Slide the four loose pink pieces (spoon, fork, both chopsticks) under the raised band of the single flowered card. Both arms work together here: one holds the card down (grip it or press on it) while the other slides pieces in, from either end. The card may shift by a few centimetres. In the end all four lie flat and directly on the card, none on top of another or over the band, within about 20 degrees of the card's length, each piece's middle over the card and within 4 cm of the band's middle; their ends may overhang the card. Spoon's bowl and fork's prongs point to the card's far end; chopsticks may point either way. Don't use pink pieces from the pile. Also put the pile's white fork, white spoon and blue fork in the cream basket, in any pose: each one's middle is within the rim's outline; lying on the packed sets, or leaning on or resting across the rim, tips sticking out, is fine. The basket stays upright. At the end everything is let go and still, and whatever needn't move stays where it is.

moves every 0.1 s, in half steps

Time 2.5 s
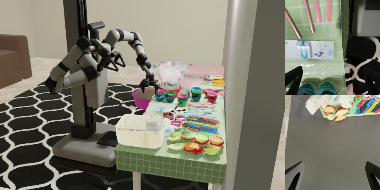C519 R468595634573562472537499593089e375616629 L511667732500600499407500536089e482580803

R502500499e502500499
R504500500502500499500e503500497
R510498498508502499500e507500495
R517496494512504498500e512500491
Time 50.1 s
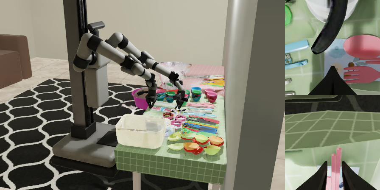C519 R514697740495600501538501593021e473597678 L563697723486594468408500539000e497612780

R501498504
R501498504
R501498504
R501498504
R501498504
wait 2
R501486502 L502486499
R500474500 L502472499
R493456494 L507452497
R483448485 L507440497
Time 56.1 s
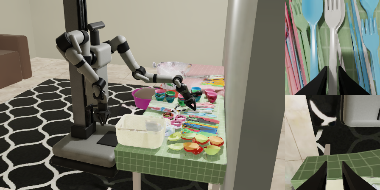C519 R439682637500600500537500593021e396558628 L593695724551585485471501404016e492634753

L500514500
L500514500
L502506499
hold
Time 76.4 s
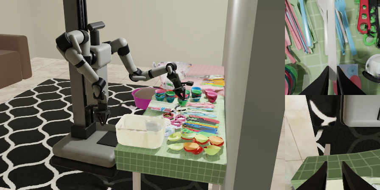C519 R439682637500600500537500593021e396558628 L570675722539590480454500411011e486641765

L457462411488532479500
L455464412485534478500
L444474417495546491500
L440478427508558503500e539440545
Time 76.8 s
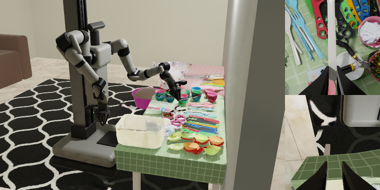C519 R439682637500600500537500593021e396558628 L558671705537586463430500429011e485640771

L440470433513562506500
L447458441513562499500
L443466441513562499500
L443470443513562501500
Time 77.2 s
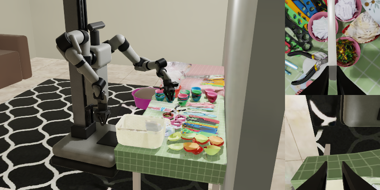C519 R439682637500600500537500593021e396558628 L543666691515590459405501468011e495620777

L448470443513560501500e545370483
L448468439513560501500e536380465
L445468429514560499500
L440472416515560494500
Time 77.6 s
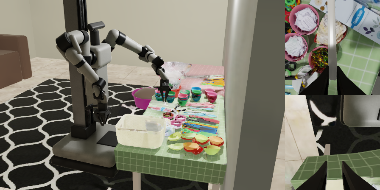C519 R439682637500600500537500593021e396558628 L530663679497594467400500509011e502599769

L422480399516562492500
L421488395518560486500
L418490392520560486500
L414492389520562486500
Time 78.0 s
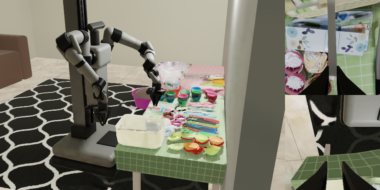C519 R439682637500600500537500593021e396558628 L514662660494598483413503549011e502589748

L414490388518562486500
L412494390521560488500
L423508406520554486500
L432520419518548486500
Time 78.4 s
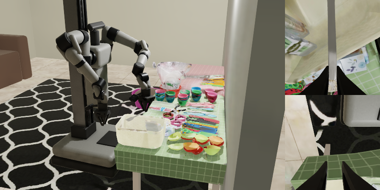C519 R439682637500600500537500593021e396558628 L498663639499600497439501579011e495585725

L457548450515530488500
L481568473512514487500
L493586488510508487500
L490588487508508488500
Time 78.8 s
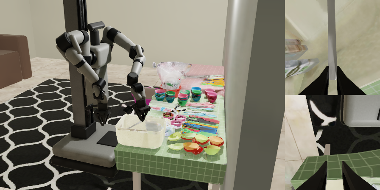C519 R439682637500600500537500593021e396558628 L496676635508599506447499585011e487590713

L490572487505506492500
L487556488503506497500
L495538491
L501528497
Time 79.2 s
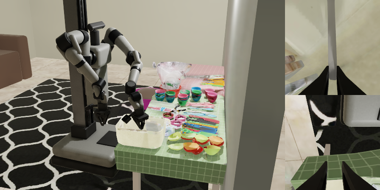C519 R439682637500600500537500593021e396558628 L494687633510599507448499586011e483597708

L504514499e499518503
L502506499e501512504
hold
L499500503
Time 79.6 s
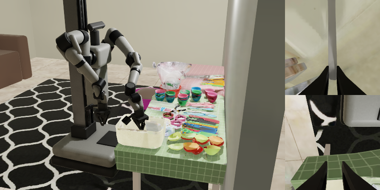C519 R439682637500600500537500593021e396558628 L495688632512599506450501586011e483599708

hold
hold
hold
hold
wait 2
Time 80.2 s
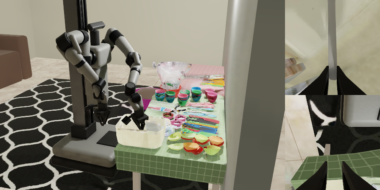C519 R439682637500600500537500593021e396558628 L495688632512599507449500586011e483599708

hold
L501500502500500500514
L501500502500500500510
L500500500499500498505
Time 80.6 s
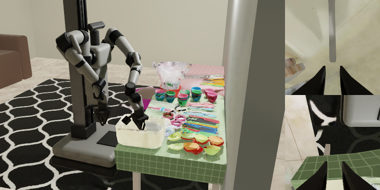C519 R439682637500600500537500593021e396558628 L495688633512599507449500586021e483599709

hold
hold
hold
L500480500
L500458500
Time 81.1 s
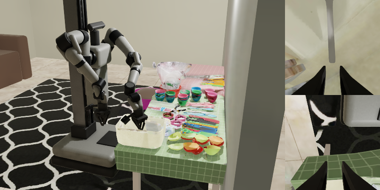C519 R439682637500600500537500593021e396558628 L493686632512599506451501587020e484597709

L504424500
L507402502
L517400511500496500500
L523412521498492501500
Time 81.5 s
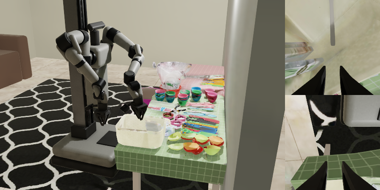C519 R439682637500600500537500593021e396558628 L494668633511599505450501587020e488588714

L554448563488466509500
L579474594478446515500
L606496618474434516500
L607506628475434518500
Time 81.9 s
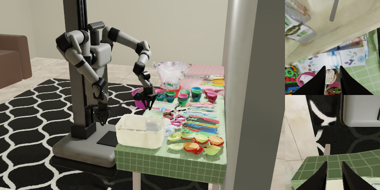C519 R439682637500600500537500593021e396558628 L508661650501600491423506564020e499587735

L597504623475436518500
L592504621475436518500
L594508620476436520500e501572641
L592516621476438520500e486578630
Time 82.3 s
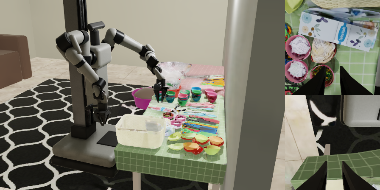C519 R439682637500600500537500593021e396558628 L527658671496595469403504524020e503599762

L590532615485434512500
L586542612496428506500
L582542597497428503500
L582544590497430503500
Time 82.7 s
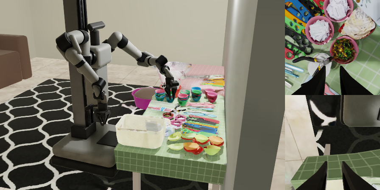C519 R439682637500600500537500593021e396558628 L548663693513593465404503472020e498614774

L580550589500430504500
L577550584498430505500
L582550584499428503500
L584550585499428503500
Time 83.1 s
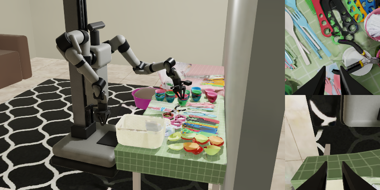C519 R439682637500600500537500593021e396558628 L568670711530592475431502428020e494629768

L574550574498430505500
L569548568497430503500
L541558534497460503500
L518566508497488503500
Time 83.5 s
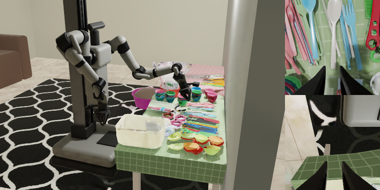C519 R439682637500600500537500593021e396558628 L581679724536592486463501407020e492634756

L504564500
L501556502
L497540499
L494532500
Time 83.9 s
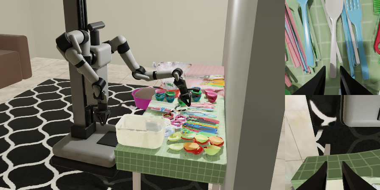C519 R439682637500600500537500593021e396558628 L582688724536592486464500407020e492635756

L496518500
L496512500
L497508499
L497508499
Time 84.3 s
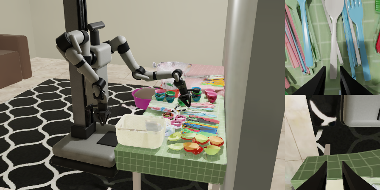C519 R439682637500600500537500593021e396558628 L582689724536592486464500407020e492635756

L496508500
L497506497
L497504499
L497506499
L497504497
L497504497
L497506499
L497506499
L497504497
L497504499
L497506499
L494516500500502500500
L492524501
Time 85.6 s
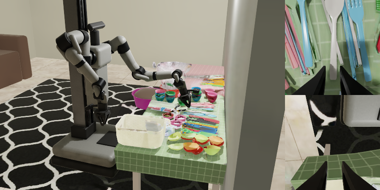C519 R439682637500600500537500593021e396558628 L581690724536592486464500407020e492635756

L491530504501504502500
L494522500
L496518501
L498516501
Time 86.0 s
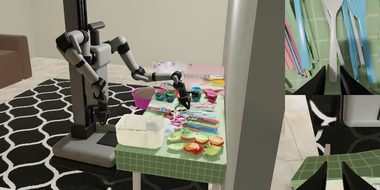C519 R439682637500600500537500593021e396558628 L581693724536592485462500407020e491636757

L498518501
L497514499
L497512497
L497512497
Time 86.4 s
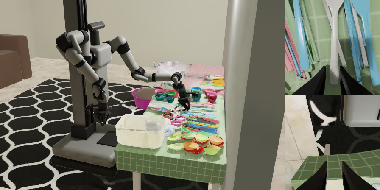C519 R439682637500600500537500593021e396558628 L581695725536592485462500407020e491636757

L497514499
L497510499
L497506497
L497504497
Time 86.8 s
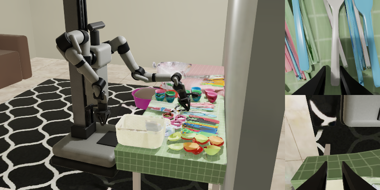C519 R439682637500600500537500593021e396558628 L581696725535592486462500407020e491636757

L497504497
L497504497
L497504497
L497504499
L497504497
L499502496
L499502498
hold
L497504499
L497504499
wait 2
L497504499500500500495
L499502498500500500495
L500502500500500500493
L500500500500500500494
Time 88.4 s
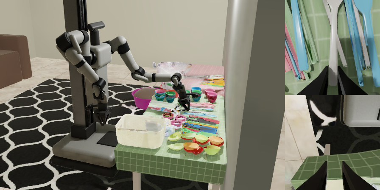C519 R439682637500600500537500593021e396558628 L581697725535592486462500407012e491636757

L500500500500500500495
L500502500500500500495
L500500500500500500495
L500500500500500500495
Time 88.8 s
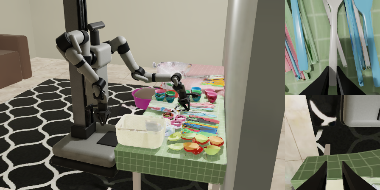C519 R439682637500600500537500593021e396558628 L581697725535592486462500407011e491636757

L500500500500500500506
hold
hold
hold
L500496500499500498500
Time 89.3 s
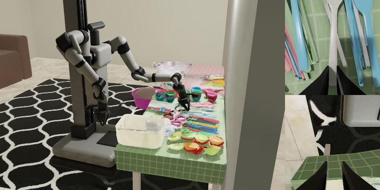C519 R439682637500600500537500593021e396558628 L581697725535592485462500407011e491636757

L500492500499500496500
L498486501497500493500
L499480503496500491500
L497472503498498494500
